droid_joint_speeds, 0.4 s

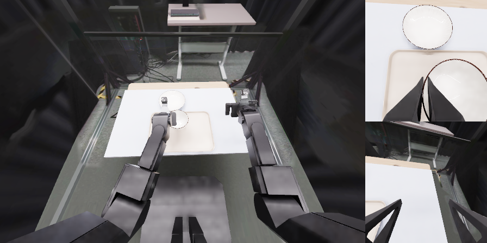R joints -7 9 0 -87 1 1 33, 617 -273 137, 87 -9 -49, -1 -98 17, 99. L joints 6 3 -17 89 1 18 -61, 552 101 86, 56 -4 -83, 2 -100 6, 8. Torso joints 60. Base. Camera 219 27 630, 50 -1 -87, 0 -100 1

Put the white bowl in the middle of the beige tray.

[0.00, 0.00, 0.00, 0.00, 0.00, 0.00, 0.00, 0.01, -0.14, 0.00, -0.11, 0.02, 0.05, 0.06, 0.25, 1.00, 0.000, 0.000, 0.000, 0.000]
